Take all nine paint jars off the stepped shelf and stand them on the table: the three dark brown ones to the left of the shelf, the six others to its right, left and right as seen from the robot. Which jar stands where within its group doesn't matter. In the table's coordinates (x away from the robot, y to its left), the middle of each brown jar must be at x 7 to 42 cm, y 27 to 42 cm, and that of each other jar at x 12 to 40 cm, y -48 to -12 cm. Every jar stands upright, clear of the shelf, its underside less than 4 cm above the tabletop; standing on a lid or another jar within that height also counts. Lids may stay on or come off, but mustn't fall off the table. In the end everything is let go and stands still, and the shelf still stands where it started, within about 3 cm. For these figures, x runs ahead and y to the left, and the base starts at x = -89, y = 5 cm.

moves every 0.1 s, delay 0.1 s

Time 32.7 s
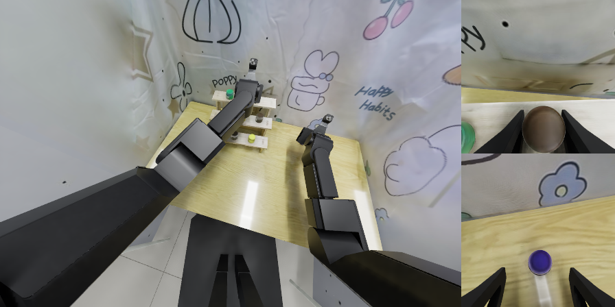C562 R595624339535565568588503452060e581605231 L521595375516564575598500479034e460581287

R500496499
R500498498
R500498499
R500498499
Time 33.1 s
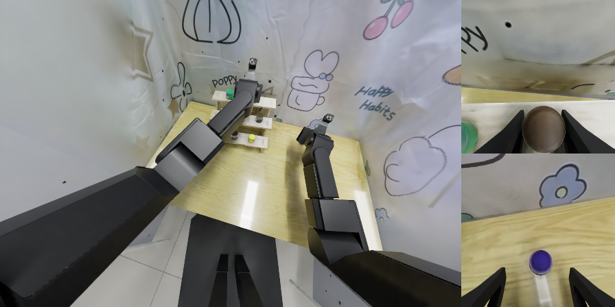C562 R595624339535564568588502453060e581605231 L521595375516564575598501479034e460581287

R501497499
R501498499
hold
hold
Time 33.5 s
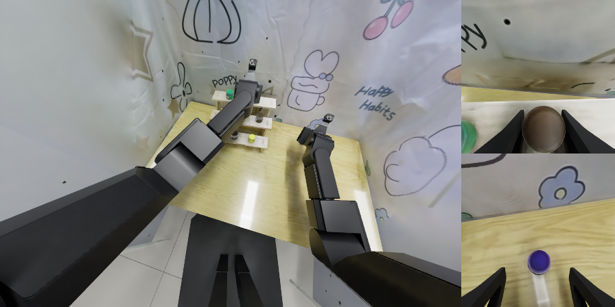C562 R595623339535564568588501453060e582605231 L521595375516564575598500479034e459581287

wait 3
L500494498
L500488496
R499493500 L499476493
R499487500 L499465490
R498473502 L487458491504500499500
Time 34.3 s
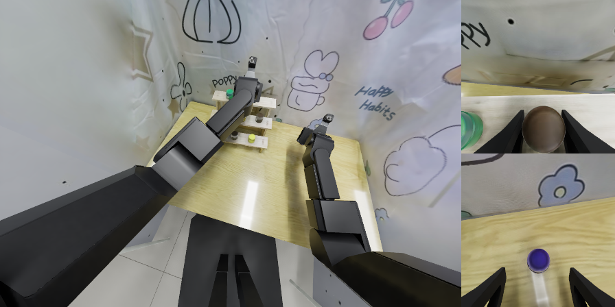C562 R595622338535565567588500453060e583605231 L520590372515566573598500480034e456580288

R498463503502499500500 L475457492503501499500e470489507
R493450506503496500500 L452470501503500500500e456492502
R490439509503494500500 L438481508504499500500
R478430515505491499500 L433495509501497499500
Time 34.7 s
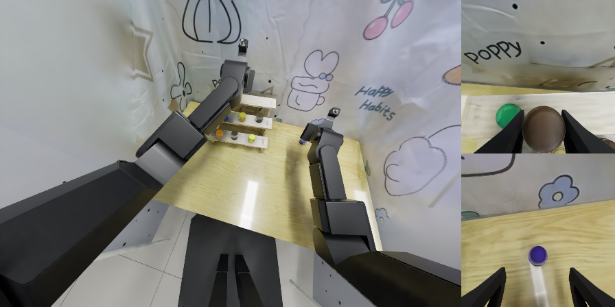C562 R592610337532568566590500456060e585603234 L504580372515564575598501479034e444577289

R469428516505488499500 L432497509501496499500
R454440518504485501500 L434508508500496499500
R448448519505485500500 L435516507500496499500
R439465520503484500500 L438530506499495500500
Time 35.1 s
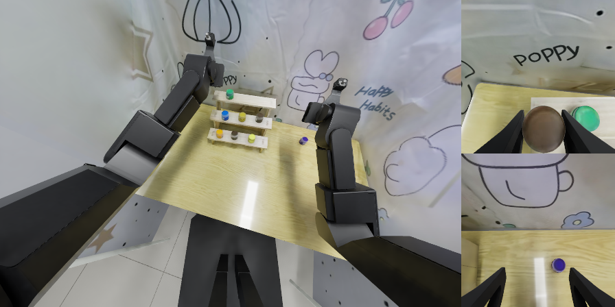C562 R578588342521566572596499473060e586600245 L480580377514562577598501482034e427577285

R432476520502483501500 L441541506498495500500
R428487521501483502500 L451557504496495499500
R429494521500484502500 L455565502496494500500
R429501521499485502500 L466571500496495500500
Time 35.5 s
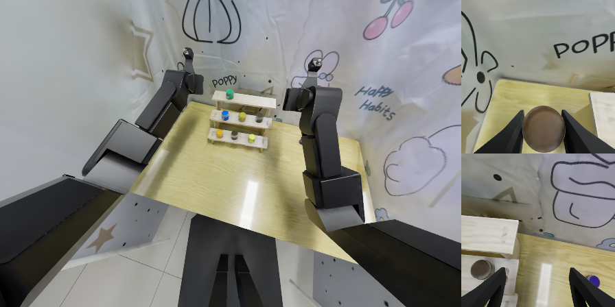C562 R553582350505564577600499495060e579598257 L462595381511561579599501486034e419579278

R429502521499487502500 L473574498496496500500e507517484
R429502521499490501500 L479575497496497500500e512516488
R429501521499492501500 L487575496496497499500
R431501520499495501500 L500564495495498499500
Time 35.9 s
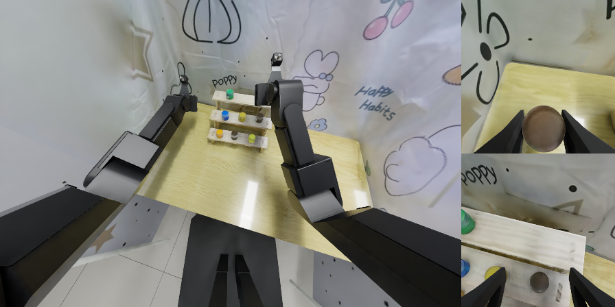C562 R526583357492564577600500510060e565596266 L453620383509560579599502488034e420583274

R436501519 L502554494495498499500
R446502515 L504540494497499499500
R456501512e480482523 L504533494497500499500
R471501509e493482521 L506524496
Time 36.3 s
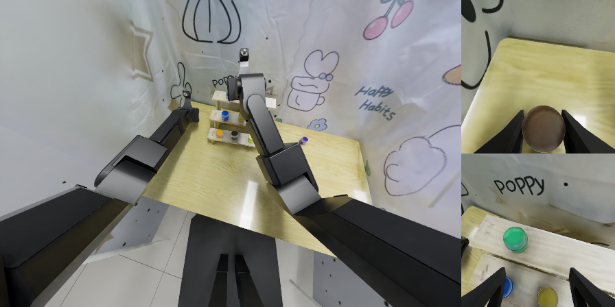C562 R506583363491564576599502510060e552592273 L451634383508562578599501490034e423585274

R478498509499498498500 L506521495
R491500506 L508514495
R494499504 L510508497
R493496502 L511505497
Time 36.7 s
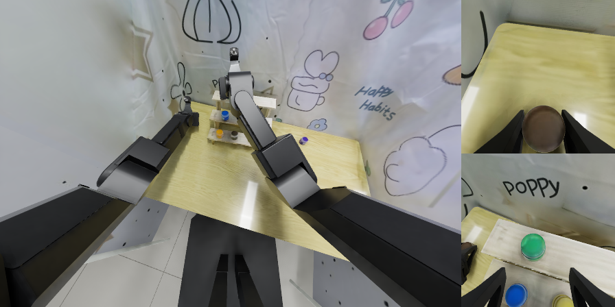C562 R503584365492565576599499511060e551589277 L450639382507563577600501490034e424585274

R493496502 L511504498
R493495502 L511504498
R493495502 L510504498
R495495501 L508503498
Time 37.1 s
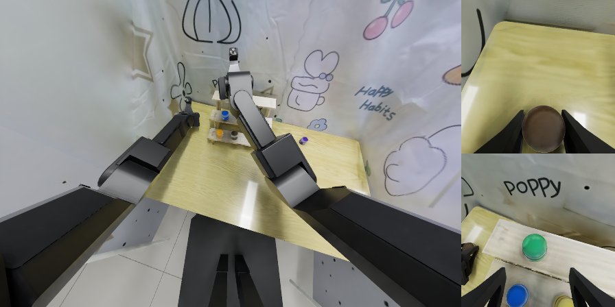C562 R501583365491565576599500512060e551588277 L452639381508563577599500490034e425585274

R498498500 L503502498
L500501498
hold
hold
R499507507 L500499500500500500527
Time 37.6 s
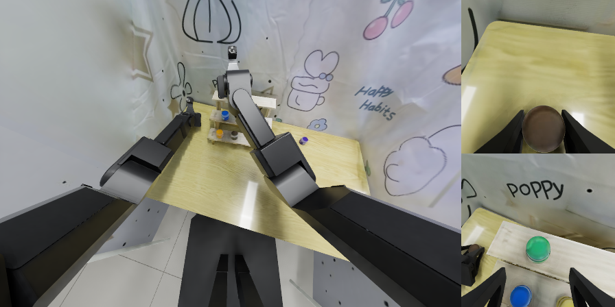C562 R501583365491565576599500512060e550588278 L453639381508563577599500489034e426586274

R498515513 L500499500500500500527
R499524518 L500499500500500500518
R500527521e505489512
R502523519e507488514 L500498500
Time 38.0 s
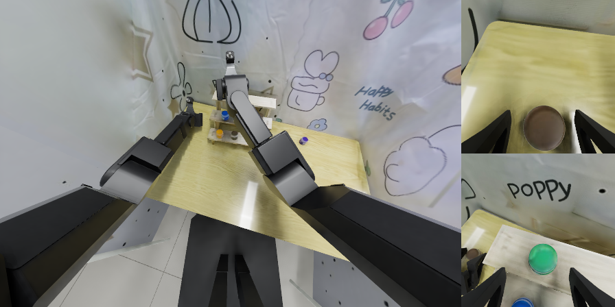C562 R498591371488564576599504512060e549586279 L453639381508563577599500489059e426586274

R505517517501501495500 L500497500
R508512510500501497495 L500489497
R506509502498501499495 L499483494
R505500501500501500490 L499475492
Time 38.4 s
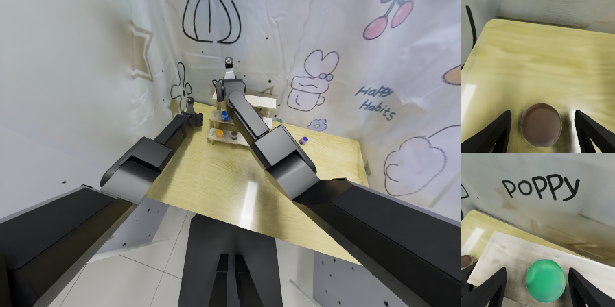C562 R498595375490564576599501512055e550584282 L456637380510565576599499488059e425586273

R504499501500500499490e511493508 L491475492
R504499501500500499490e513491509 L488476493
R507496504502500497490 L490479494
R505498501501501500490 L492486496
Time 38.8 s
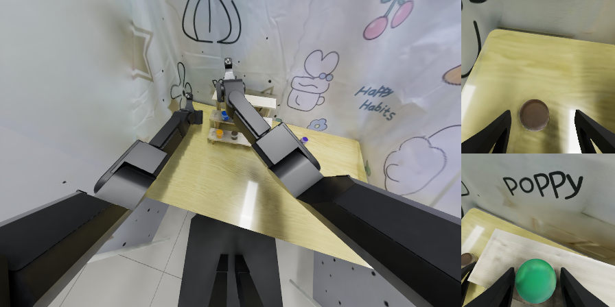C562 R499595375491565576599500512039e552582284 L455630377510564576599499488059e422587270

R501500499500500501490 L491490497
R501500500500500501490e508493506 L489491496
R501499500500500500495e509492508 L489490495
R501500500500500498495 L490490496
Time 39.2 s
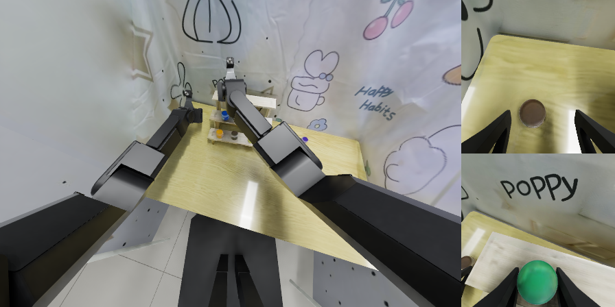C562 R499595376490564576599500512034e553582284 L455627376510564576599499488059e421587269

R499500499500500500495 L490490496
R498500499500500501505 L490491496
R498500499 L489492496
Re505493506 L489495497
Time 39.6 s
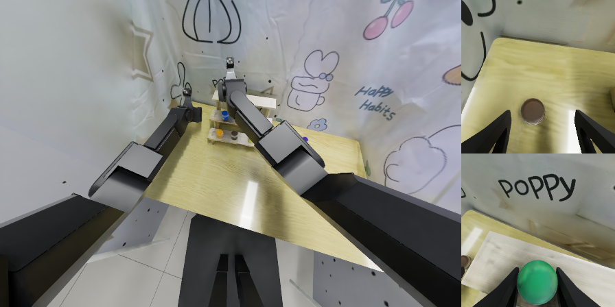C562 R499595376491564576599500512034e554581285 L455624376510564576599499488059e420587268

Re505493506 L490497498
L490499498
R503499501 L490499498
R502499501 L492499499
